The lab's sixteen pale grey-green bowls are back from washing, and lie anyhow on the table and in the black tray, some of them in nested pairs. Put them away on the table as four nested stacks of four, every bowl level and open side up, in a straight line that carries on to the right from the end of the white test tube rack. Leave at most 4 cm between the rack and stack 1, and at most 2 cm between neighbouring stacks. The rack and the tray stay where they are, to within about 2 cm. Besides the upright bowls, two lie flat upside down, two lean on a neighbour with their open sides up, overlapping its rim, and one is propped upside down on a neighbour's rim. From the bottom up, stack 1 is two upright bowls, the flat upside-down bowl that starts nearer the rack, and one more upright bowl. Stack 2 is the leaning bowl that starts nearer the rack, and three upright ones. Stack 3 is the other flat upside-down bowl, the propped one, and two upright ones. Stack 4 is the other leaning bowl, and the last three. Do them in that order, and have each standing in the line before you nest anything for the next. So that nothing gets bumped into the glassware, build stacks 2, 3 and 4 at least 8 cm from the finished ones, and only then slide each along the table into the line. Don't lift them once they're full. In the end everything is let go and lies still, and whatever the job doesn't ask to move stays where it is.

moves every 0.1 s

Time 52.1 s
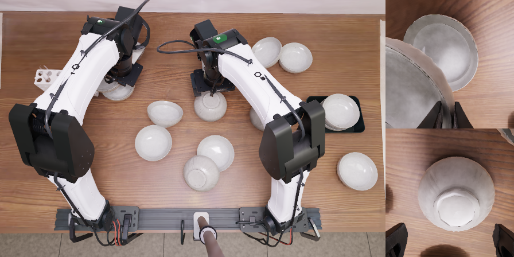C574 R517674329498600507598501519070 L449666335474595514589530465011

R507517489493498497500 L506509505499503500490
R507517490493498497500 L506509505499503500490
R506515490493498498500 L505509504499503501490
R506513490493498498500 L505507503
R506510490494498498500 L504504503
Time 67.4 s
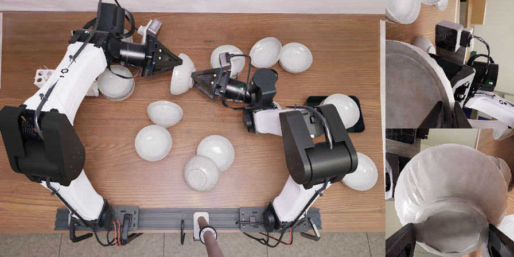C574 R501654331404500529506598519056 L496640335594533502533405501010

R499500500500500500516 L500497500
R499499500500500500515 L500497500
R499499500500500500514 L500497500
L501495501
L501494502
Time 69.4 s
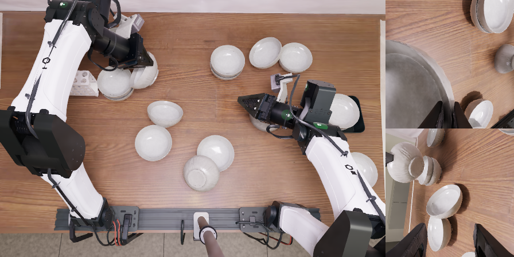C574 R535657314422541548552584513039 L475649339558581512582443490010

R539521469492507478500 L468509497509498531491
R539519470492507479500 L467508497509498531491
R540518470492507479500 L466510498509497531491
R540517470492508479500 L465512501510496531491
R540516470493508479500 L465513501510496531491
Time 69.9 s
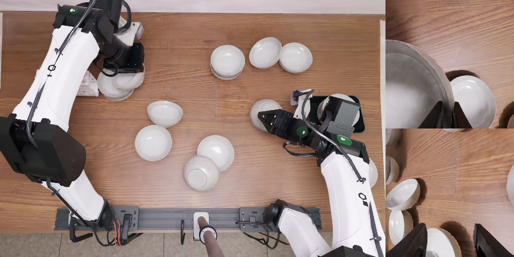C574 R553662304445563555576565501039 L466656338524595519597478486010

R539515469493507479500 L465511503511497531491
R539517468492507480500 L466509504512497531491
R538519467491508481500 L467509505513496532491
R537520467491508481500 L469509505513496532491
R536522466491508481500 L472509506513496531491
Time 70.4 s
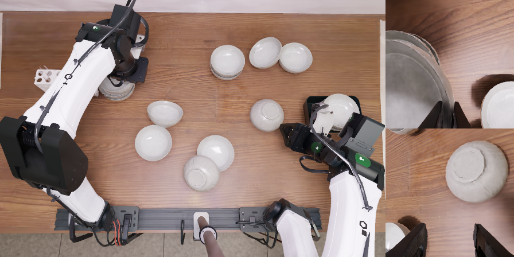C574 R569665296472575560591541490039 L459664337493596526598512484010

R536522466491508482500 L476502507512495523491
R537522466491508482500 L479495507510495516491
R537521467491508482500 L482489507509495510491
R536521467491507482500 L484489505507495507491
R536520468492507482500 L486491502506495506491
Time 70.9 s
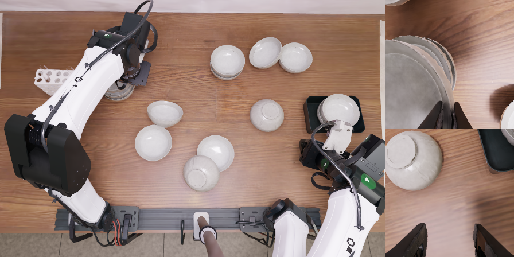C574 R585669285501582558596516477039 L457666338481593531596525485010

R537519470492507482500 L487491501505496505491
R538518472494507482500 L489492500505496504491
R538517475495507481500 L492494500503497503491
R527513483496504487500 L495497501502498502491
R524511486496503488500 L497500501
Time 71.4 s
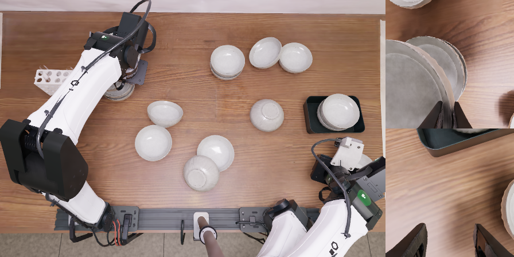C574 R599674276525582552594492467039 L454664339476591534595529489009

R524509488497504488500
R525511486497505489500 L501502499
R518510489497504492500 L501502499
R516507493499503493500 L501502499
R514508495499503494500
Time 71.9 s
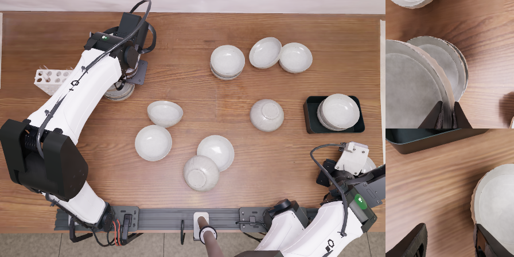C574 R606677272537579549591479464039 L454664339475591534595530490009

R513510494499503495500
R512509494499503496500
R511508495499503496500
R510508495499503497500
R509509496499503497500
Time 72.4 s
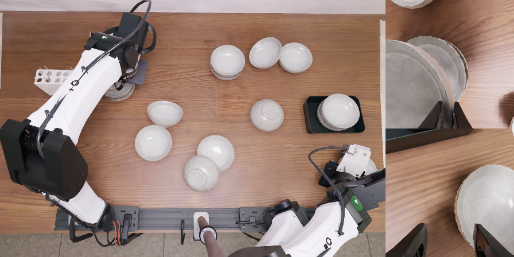C574 R610678271544575549588473462039 L454664339475591534595530490009

R508509495499504498500
R505508496499503499500
R503507496
R501506497
R500507496499502502500
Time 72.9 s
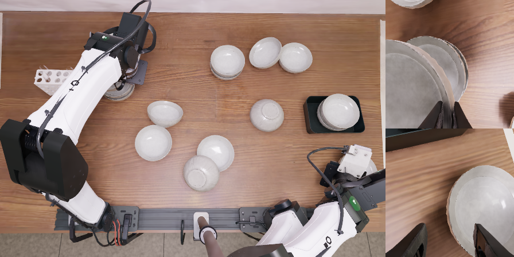C574 R613678271548574548587469461039 L454664339475591534595530490009

R499508496499502503500
R499508496499502503500
R499507497499502503500
R499504499
hold
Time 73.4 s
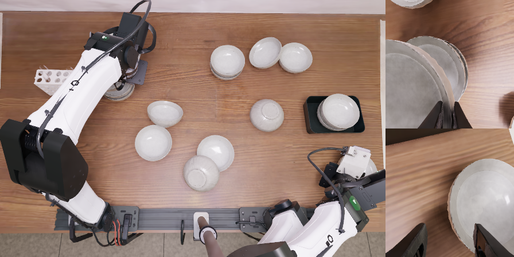C574 R612680270547575546587470460039 L454664339476591534595530490009

hold
hold
hold
R504507504 L499509503
R508512507 L499517505
R510514508 L499520507
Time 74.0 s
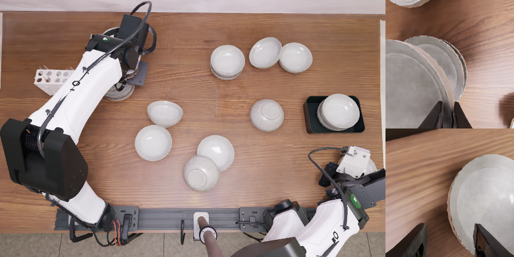C574 R613683270546577545587472459039 L454666339476591534595529490009

R511510509 L499521508
R511504510502499496500 L498520509
R511500510503499495500 L498519508
R509501509502499497500 L498517507
R507501507502499498500 L498514506
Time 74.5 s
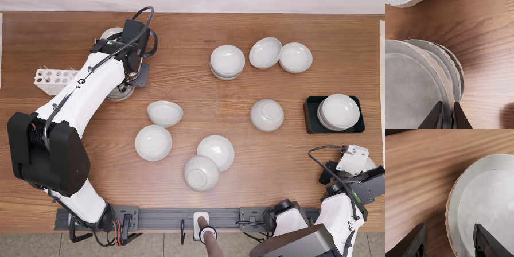C574 R616687272546577545587472459039 L454670340476591535595529490009

R506501508 L498514505
R505502508 L498514504
R505503508 L498516503
R503502506 L498514502
R502500505 L498511502
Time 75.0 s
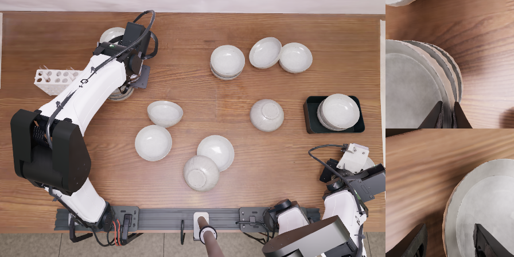C574 R618689273546576545587472459039 L454673341476591535595529490009

R501498504 L498508503
R500499503 L498507503
R499500502 L498508502
R499500502 L498508502
R499500502 L498507501
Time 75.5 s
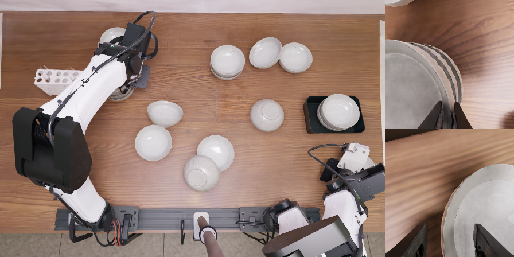C574 R618689274547576546587471459039 L454675341476591535595529490009

R499500501 L498504501
hold
hold
hold
hold
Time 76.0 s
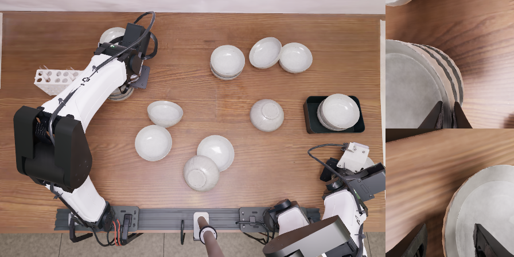C574 R618689274546576546587471459039 L453675341476591535595529489009

R500500500500500500461 L500500500500500500529
R500500500500500500461 L500500499500500501529
R500500500500500500484 L500500499500500500522
R499500500500500500490
R499500500500500500490
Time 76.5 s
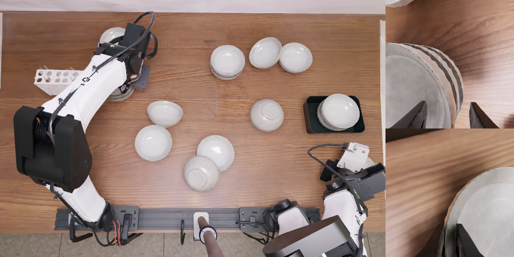C574 R618689274547576546587471459010 L454675342476591535595529489037

R499500500500500500490
R499490500 L503491495
R499479500 L505482493
R490471503500497500490 L506469488500499500500
R485463508500494498490 L507456487501497499500
R474467512500491498490 L502448482503494497500
